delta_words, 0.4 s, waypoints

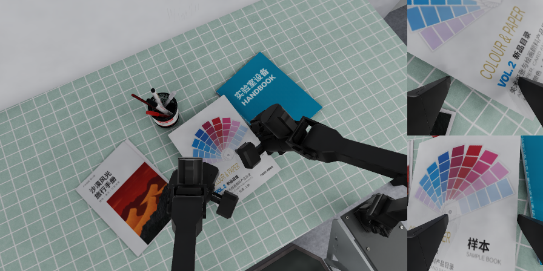R 127 832 212, -54 83 16, 72 35 61, 86. L 11 849 83, 27 92 27, 89 -14 -43, 86. Camera 908, -1 96 27, 100 1 0

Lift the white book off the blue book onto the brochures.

R left 25 up 6 near 22 tipnear 1 ccw 2 tipleft 2 L left 10 up 7 near 8 tipaway 2 cw 1 tipright 1 close 1
